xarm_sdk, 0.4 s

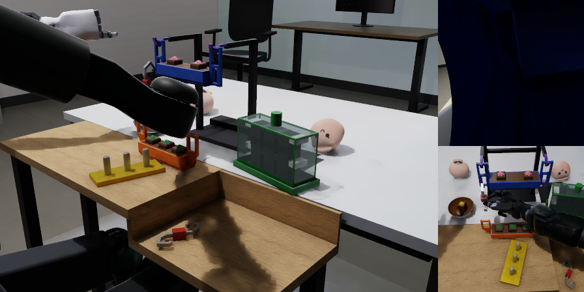R 535 110 148, -2 100 -2, 98 2 -17, 4, tips -4 100 166, -3 126 180, -15 93 120, -33 96 122, -55 97 119. L 530 294 282, 89 43 -16, 44 -90 1, 42, tips -1 106 160, -1 171 167, 8 104 106, 27 105 107, 46 109 110. Camera -155 -801 418, 67 66 -34, 70 -72 -1
right.set_servo_cartesian([535.4, 110.3, 148.5, -95.2, -80.0, 6.5])
right.set_gripper_position(43)
right.move_thumb(-3.6, 100.0, 166.0)
right.move_index(-3.1, 125.8, 179.6)
right.move_middle(-15.5, 92.8, 119.7)
right.move_ring(-33.3, 95.6, 122.1)
right.move_little(-54.7, 96.5, 119.4)
left.set_servo_cartesian([530.0, 294.5, 282.0, 176.8, -80.5, 29.2])
left.set_gripper_position(400)
left.move_thumb(-0.9, 106.0, 159.6)
left.move_index(-0.8, 170.6, 167.2)
left.move_middle(8.4, 103.8, 106.2)
left.move_ring(27.1, 104.9, 106.9)
left.move_little(45.7, 109.4, 109.6)

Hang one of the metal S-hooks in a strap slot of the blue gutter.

right.set_servo_cartesian([538.6, 111.4, 149.4, -95.6, -79.9, 6.4])
right.set_gripper_position(0)
right.move_thumb(-3.6, 99.9, 166.0)
right.move_index(-3.1, 125.9, 179.7)
left.set_servo_cartesian([530.0, 294.5, 282.0, 176.7, -80.5, 29.3])
left.set_gripper_position(442)
left.move_thumb(-0.9, 106.2, 159.6)
left.move_index(-0.8, 169.8, 167.2)
